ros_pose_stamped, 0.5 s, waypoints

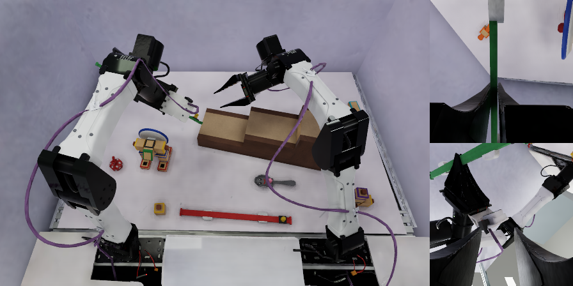R 380 28 259, -16 90 -40, -70 -39 -60, 40. L 404 233 241, 40 -10 -91, -80 45 -40, 7. Camera -110 32 836, 51 2 -86, 1 -100 -2
right_pose: {position: {x: 0.3804, y: 0.0283, z: 0.2589}, orientation: {x: -0.789, y: 0.282, z: 0.269, w: 0.475}}
right_gripper: {position: 0.0402}
left_pose: {position: {x: 0.4039, y: 0.2328, z: 0.2409}, orientation: {x: -0.501, y: 0.839, z: -0.147, w: 0.151}}
left_gripper: {position: 0.0069}

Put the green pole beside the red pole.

right_pose: {position: {x: 0.3740, y: 0.0264, z: 0.2589}, orientation: {x: -0.784, y: 0.320, z: 0.285, w: 0.449}}
right_gripper: {position: 0.0417}
left_pose: {position: {x: 0.3495, y: 0.1396, z: 0.2805}, orientation: {x: -0.376, y: 0.828, z: -0.032, w: 0.414}}
left_gripper: {position: 0.0000}
